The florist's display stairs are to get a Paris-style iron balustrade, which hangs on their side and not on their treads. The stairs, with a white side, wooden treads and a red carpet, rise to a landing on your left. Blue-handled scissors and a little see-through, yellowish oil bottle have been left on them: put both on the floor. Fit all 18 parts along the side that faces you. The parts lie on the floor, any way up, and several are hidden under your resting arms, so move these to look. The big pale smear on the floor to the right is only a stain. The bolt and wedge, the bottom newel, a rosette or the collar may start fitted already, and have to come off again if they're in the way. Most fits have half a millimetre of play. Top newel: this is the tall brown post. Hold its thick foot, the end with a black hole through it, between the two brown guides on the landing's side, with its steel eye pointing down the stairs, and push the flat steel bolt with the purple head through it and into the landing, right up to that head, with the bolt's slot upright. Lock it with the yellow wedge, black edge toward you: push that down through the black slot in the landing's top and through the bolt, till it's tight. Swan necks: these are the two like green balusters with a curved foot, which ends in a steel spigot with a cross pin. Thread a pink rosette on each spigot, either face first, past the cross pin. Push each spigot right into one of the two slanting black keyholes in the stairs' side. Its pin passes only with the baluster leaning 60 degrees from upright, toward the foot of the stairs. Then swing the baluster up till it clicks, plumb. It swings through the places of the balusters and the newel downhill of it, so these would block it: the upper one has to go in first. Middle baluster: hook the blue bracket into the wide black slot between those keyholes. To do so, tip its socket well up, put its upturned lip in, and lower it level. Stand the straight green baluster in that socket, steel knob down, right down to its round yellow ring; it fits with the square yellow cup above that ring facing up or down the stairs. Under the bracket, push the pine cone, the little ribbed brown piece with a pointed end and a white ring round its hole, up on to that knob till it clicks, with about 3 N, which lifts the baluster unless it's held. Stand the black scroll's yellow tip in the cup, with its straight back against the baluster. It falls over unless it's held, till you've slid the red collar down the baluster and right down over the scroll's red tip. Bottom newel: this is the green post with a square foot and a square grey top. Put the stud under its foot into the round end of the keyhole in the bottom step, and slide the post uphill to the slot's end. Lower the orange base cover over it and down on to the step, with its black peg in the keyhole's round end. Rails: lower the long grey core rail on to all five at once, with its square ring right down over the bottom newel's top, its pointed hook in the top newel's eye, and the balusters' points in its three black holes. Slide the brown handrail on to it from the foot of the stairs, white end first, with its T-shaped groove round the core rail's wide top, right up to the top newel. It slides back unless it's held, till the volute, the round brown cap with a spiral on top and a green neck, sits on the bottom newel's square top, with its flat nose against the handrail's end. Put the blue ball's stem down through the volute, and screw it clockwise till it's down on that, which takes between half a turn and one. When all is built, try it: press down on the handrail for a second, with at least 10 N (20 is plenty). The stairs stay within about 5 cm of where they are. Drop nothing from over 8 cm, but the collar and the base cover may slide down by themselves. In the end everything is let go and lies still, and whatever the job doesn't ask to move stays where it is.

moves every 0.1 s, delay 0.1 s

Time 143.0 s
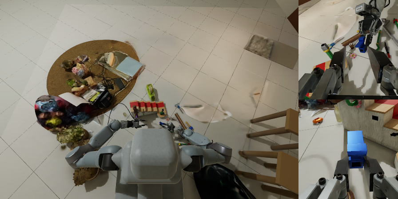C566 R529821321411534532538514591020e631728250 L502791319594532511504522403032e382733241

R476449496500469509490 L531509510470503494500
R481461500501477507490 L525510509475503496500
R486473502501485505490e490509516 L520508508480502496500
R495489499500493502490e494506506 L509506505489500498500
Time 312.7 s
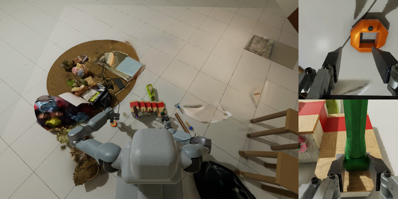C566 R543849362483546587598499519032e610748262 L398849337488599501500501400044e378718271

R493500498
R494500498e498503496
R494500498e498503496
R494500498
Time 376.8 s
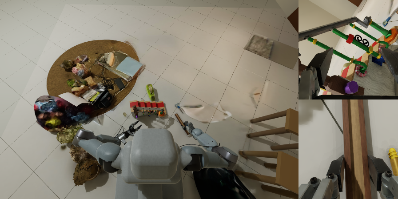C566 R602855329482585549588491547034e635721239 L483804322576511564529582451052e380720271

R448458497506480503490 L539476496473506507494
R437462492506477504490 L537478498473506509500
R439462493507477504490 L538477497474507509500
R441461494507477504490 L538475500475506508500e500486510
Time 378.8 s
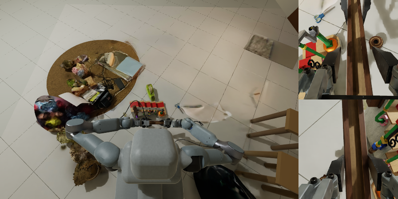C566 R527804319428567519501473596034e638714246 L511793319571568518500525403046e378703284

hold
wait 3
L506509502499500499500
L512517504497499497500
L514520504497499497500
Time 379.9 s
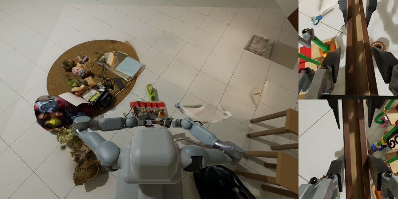C566 R527804319428566519501473596034e638714246 L518802321573566517501523403046e384709290

L501502500
hold
hold
L500501499500500500460
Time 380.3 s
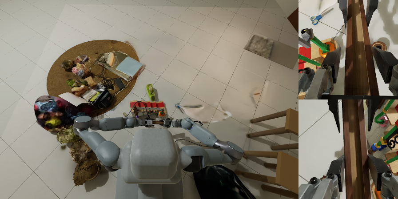C566 R527804319428566519501473596034e638714246 L518802322573566517502523403046e385710290

L500501499500500500460
L500501499500500500466
L500501500500500500468
L500500500500500500468
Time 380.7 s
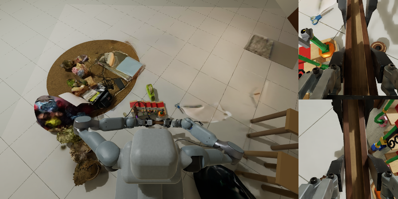C566 R527804319428567519501473596034e638714246 L519802321573566516502522403033e385710290

L500500500500500500468
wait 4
R500500499500500500514
R500500499500500500513
R500500500500500500511
R502502500
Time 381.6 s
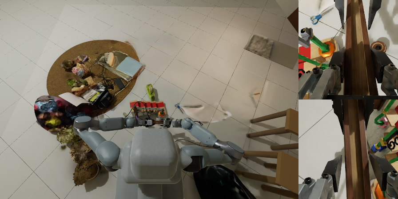C566 R526803319427566519501473596045e638714246 L518802321573566517502522403033e385710290

R502502500
R502502500
R502502500
R509493498
R517485496
R519480497
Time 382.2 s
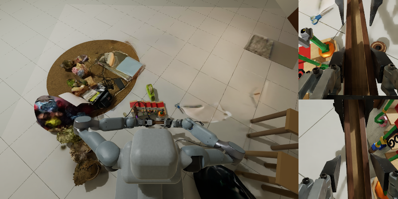C566 R529802319428566519501473596045e639711246 L518802321573566517502522403033e385710290

R517480496
R510488497
R503496498
R498499498
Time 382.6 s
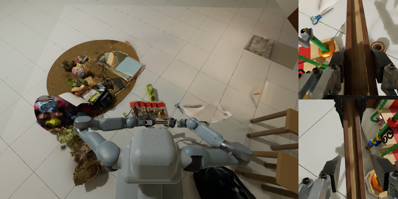C566 R535796318428567520501472596045e642702244 L518802321573566516502522403033e385710290

R499499499
hold
R499499499
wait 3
R497496500492505512500 L509486521501488496490
R495492500484510524500 L518472543503477491490
R502498503482512526500 L524464547504474488490
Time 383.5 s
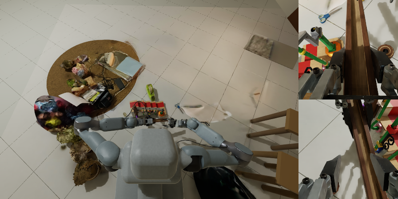C566 R532792317417553518511485598045e641704243 L522796331573561531520524405033e386714290

R502499503482512526500 L523466545503473489490
R501499502481511526500 L521468539499475485490e518537493
R500499501481511526500 L520469534497477480490e517539488
R499500501481512526500 L507483516490485475490
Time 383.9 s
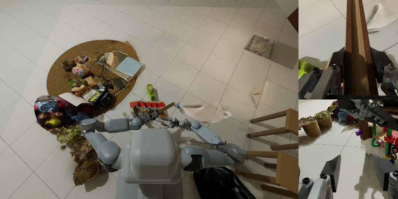C566 R531787319405521523527519594045e638714242 L530782349567546558559515420033e390724287

R498500499480511526500 L500493495486494471490
R498499499480511527500 L486507484484500473490
R498498500481511527500e478536481 L485511474484506473490
R497499498481511526500e476535478 L481514473484507473490
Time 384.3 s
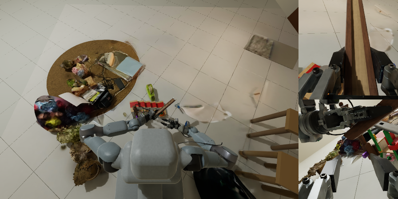C566 R530783320408490537525556579045e631727237 L530780341584525548554470421033e388729277

R498497501481512527500 L481515473484507473490e495510473
R498497500484510523500 L481517473484507474490e502517476
R497498499486508520500 L481517473484507474490
R498499499493504511500 L483516472484507473490
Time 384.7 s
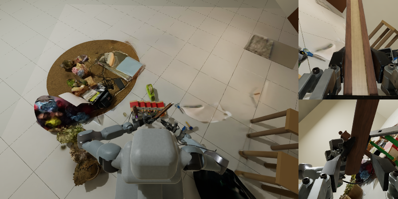C566 R530781321422470555512580559045e623737230 L524783328594496534523435428033e387734268

R498501498 L483517472484507473490
L486517478488505481490
L489516485491504487490
L494508494495502493490
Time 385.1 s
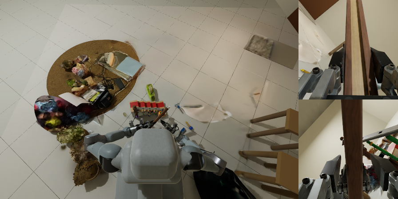C566 R529781320423469556510581558045e621739228 L520786318592471528493420441033e393742264

L498507499
L498502501
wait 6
R492496506499500499500
R485493512
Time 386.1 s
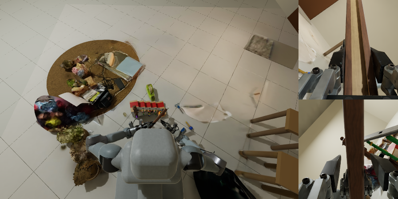C566 R528781322423470557511581557045e621739229 L519788318592471528492419442033e395744264

R482489513
R481492511
R484494507
R489495505
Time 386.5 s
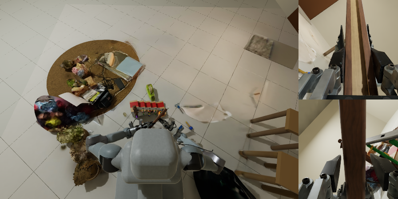C566 R522778327423470557511581558045e620741231 L519788318592471528492419442033e395744264

R495498502
R497499500
R498500499
R498500499
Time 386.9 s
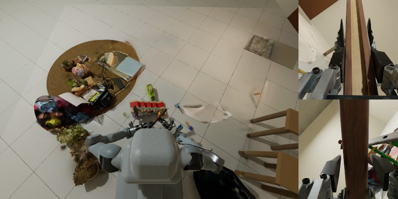C566 R521777327423470556511581558045e620741231 L519788318592471528492419442033e395744264

R498500499
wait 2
R500500499500499500460
R500500500500499500460
R501500500500500500467
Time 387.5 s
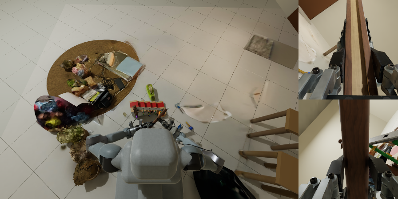C566 R520777327423470556511581558033e620741231 L519788318591471528492419442033e395744264

R501501500500500500468
R501501500500500500468
R501500500500500500468
R500500500
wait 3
L500500500500500500514
L500500500500500500513
L500500500500500500511
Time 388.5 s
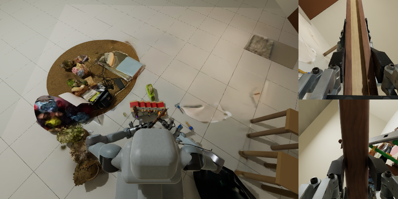C566 R520777327423470556511581558033e620741232 L519788318591471528492419442042e395744264

hold
hold
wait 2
L490504496
L479507493
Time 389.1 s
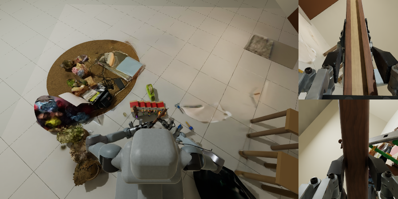C566 R520777327423470556511581558033e620741232 L518787317591470528491419442044e394744263

L474511492
L474510493
L485506496
L495503500
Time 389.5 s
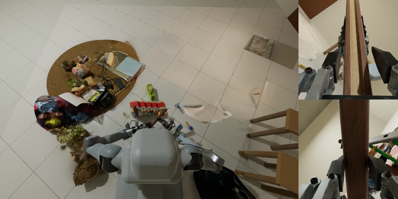C566 R520777327423470556511581558033e620741232 L508792314592471528492419442045e392742261

hold
hold
R511513510506492488490 L504486507511494509535
R522526520512484477490 L508475514521489518535
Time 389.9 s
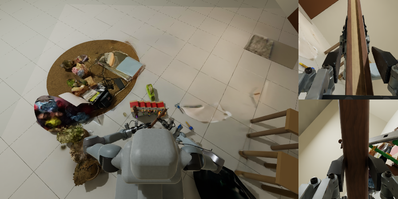C566 R520779327420472553511580559033e620741234 L509792315592474529496420440050e390741261

R535531533516484473490 L510461516524489519524
R533532531515484474490 L513459513525489518507
R532533530514483474490 L512461512525489518500e484481487
R533531532515483473490 L512463512524489518500e488487483
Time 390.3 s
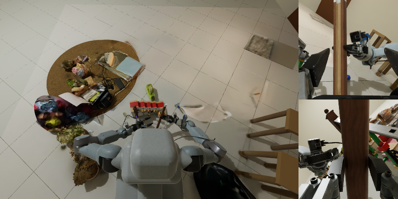C566 R532793336403501523519556580033e624736253 L512779323591492540533456416079e381729259

R532530532515484474490 L511471515524488518500
R531529531514484475490 L511479514524489519500
R530529531514483474490 L511495514523489519500
R530528532515483474490 L510506515524488519500e513521491
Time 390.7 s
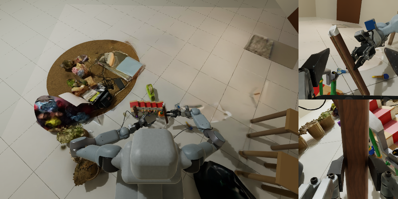C566 R544808346407537501513531594033e622732271 L515772331584500555555502416079e381730255

R529527531515483475490 L510524514523488520500e522532490
R528528529514483475490 L508537516523487519500
R527528530514483475490 L507550516523487520500
R527528530515483475490 L508559515523487521500
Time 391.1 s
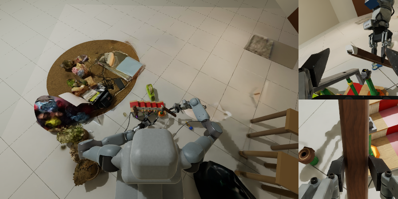C566 R558822356430571490494508599033e618727285 L519783338572499569561548437079e391743253

R520521524512486481490 L507562514522488522500
R514514517508490486490 L507563515522488522500
R507507509504496493490 L505555514519489519500e549531498
R501501504 L504549510516491516500e547525498
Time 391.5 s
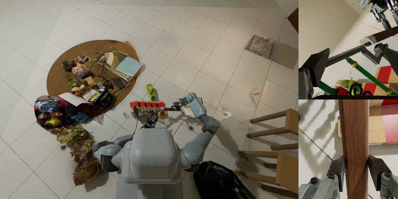C566 R564829363449585490480499598033e615724292 L524803343560492579551580469079e408756253

Re501494504 L498529507508494509500
Re501494504 L496514503501498504500
R503500501 L497502501
R502499502
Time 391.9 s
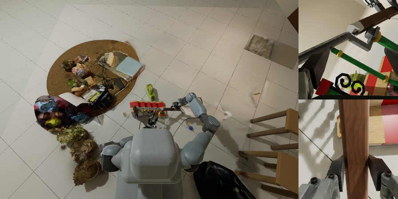C566 R564829363448585490480499598033e615723293 L524810345557491582546586477079e417761252

hold
hold
hold
hold
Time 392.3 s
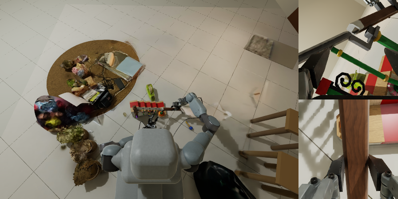C566 R564829363449585491480499598033e615723293 L523811345557491582546586477079e417761252

hold
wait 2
R497498499
R495496499
R492495498500499501490
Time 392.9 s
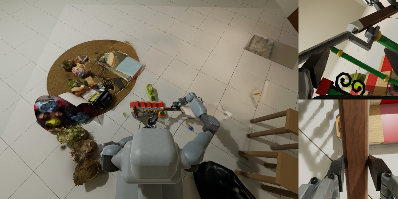C566 R564828363449585491481499598033e616723293 L523810345557491582546586478079e417761252

R491495499
R495497499
R498498499
hold
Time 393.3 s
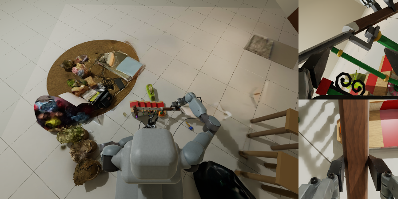C566 R562827363448585491480499598033e616722292 L523810345557491582546586478079e417761252

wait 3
R498499500
R498499500499499501490
R497498500
R496498501
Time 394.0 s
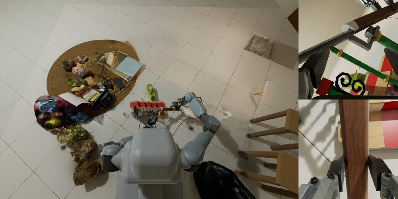C566 R561827363448585490479499598033e616722293 L523810345557491582546586478079e417761252

R495497500
R494497499
R495497500
R495497500
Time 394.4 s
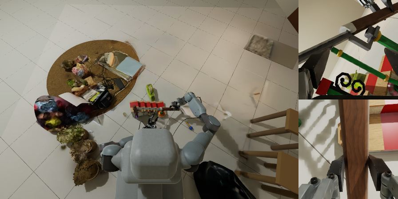C566 R560826362448585489479500598033e616722293 L523810345557491582546586478079e417761252

R494496500e502494503
R493496500e502493503
R491496499
R494498499
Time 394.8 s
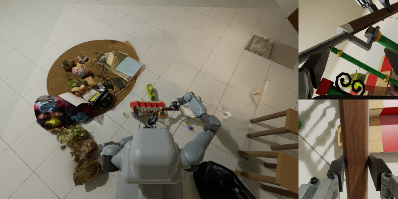C566 R558825362447584490479499598033e616721293 L523810345557491582546586478079e417761252

R497499499
hold
hold
hold
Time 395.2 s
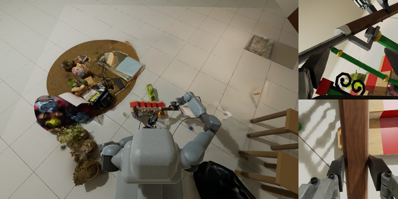C566 R557825362447584490479499598033e616720293 L523810345557491582546586478079e417761252

hold
R497498499
R494496498
R491494498
R491494498
R491494498
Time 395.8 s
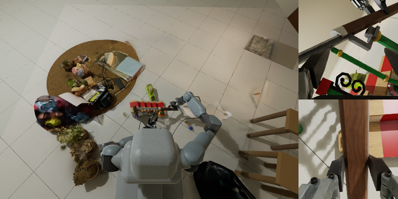C566 R555823361448584489479499598033e617720293 L523810345557491582546586478079e417761252

R491495499
R491495499
R490494498
R494496499
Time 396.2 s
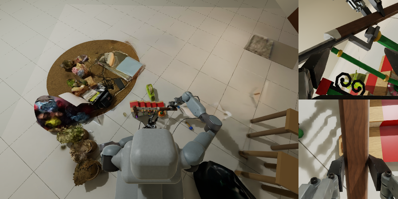C566 R551821361448585489479499598033e617719293 L523810345557491582546586478079e417761252

R497498500
hold
hold
R495496500
R490493499
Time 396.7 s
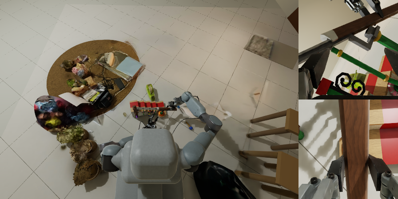C566 R550820360448585489479500598033e618719293 L523810345557491582546586478079e417761252

R487492498
R487491497501500499490
R484490497
R478488497
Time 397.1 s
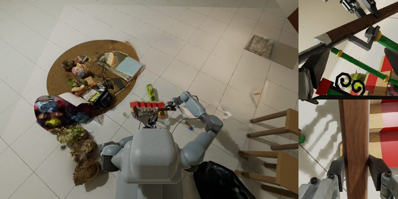C566 R548818360450586490481500598033e618718292 L523810345557491582546586478079e417761252

R471485495500498503490
R467482495500498503490
R475485496
R476486496
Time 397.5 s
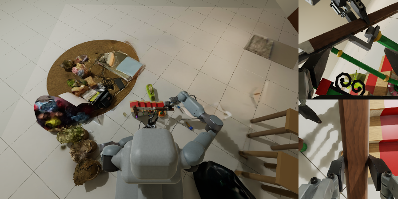C566 R539813358449586490480500598033e618718293 L523810345557491582546586478079e417761252

R475486496
R475486496
R475485495
R475485495
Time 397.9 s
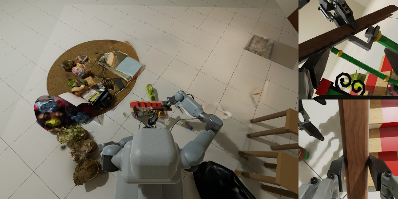C566 R531808356449586490480500598033e617717294 L523810345557491582546586478079e417761252

R475486495
R476486496
R476486495
R475486495
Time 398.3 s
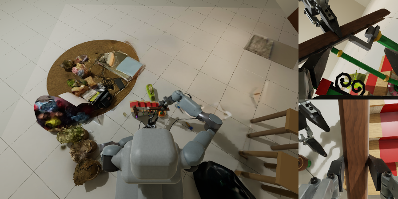C566 R523804355449586490480500598033e616717296 L523810345557491582546586478079e417761252

R476486495
R476486495
R476486495
R477486495
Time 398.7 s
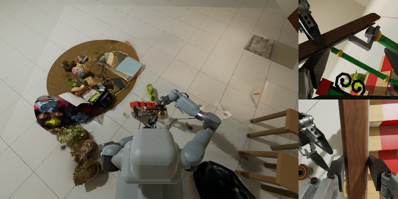C566 R515799353449585490480500598033e614717298 L523810345557491582546586478079e417761252

R477486495
R477486495
R477487495
R478487495
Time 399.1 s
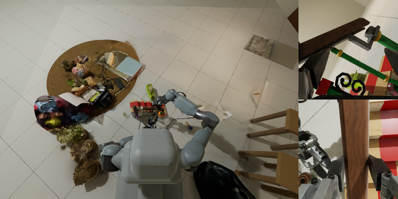C566 R508794352449585490480500598033e612717300 L523810345557491582546586478079e417761252

R483490496
R488493498
R491495498
R491495498
